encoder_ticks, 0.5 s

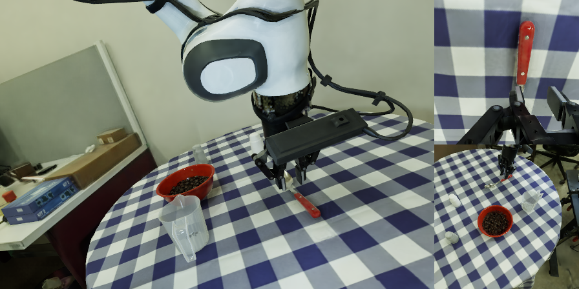R joints -10 34 -11 -117 48 151 -100, 576 -194 52, 21 20 -96, -64 77 2, 35. Camera 127 -376 326, 77 56 -31, 47 -83 -31
1933,2439,1923,718,2590,3768,912,35

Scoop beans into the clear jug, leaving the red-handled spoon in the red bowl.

1921,2451,1935,732,2606,3777,894,36
